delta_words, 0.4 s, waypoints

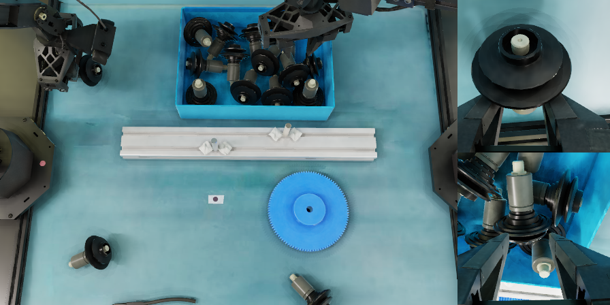R 115 685 392, 1 100 -2, 98 -1 19, 34. L -339 775 396, -1 100 -3, -9 -3 -100, 24. Camera 801, -2 96 27, 100 2 0

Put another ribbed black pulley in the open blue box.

R left 5 up 17 near 149 ccw 12 tipleft 1 open 1 L right 100 up 71 near 6 tipaway 1 cw 14 tipright 1 close 24
